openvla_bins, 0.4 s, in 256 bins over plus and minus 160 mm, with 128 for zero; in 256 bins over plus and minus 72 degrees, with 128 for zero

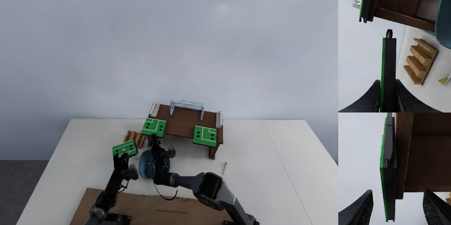R -82 149 902, -21 -71 67, 0 68 73, 53. L -228 233 851, 10 -56 82, 15 82 54, 14. Camera 987, 1 -66 -75

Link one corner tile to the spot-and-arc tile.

128 128 129 128 128 128 138 128 128 128 128 128 128 0
